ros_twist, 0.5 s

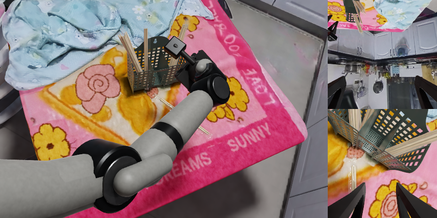R 595 16 149, 7 54 -84, 90 32 28, 39. L 274 258 450, 78 3 -62, -2 100 1, 89. Camera 226 -291 788, 35 32 -88, 84 -52 15

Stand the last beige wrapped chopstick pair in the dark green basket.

right_twist: {linear: {x: -0.017, y: -0.042, z: -0.077}, angular: {x: -0.59, y: -0.17, z: 0.34}}
right_gripper: {position: 0.041}
left_twist: {linear: {x: 0.000, y: 0.000, z: 0.000}, angular: {x: 0.00, y: 0.00, z: 0.00}}
left_gripper: {position: 0.089}
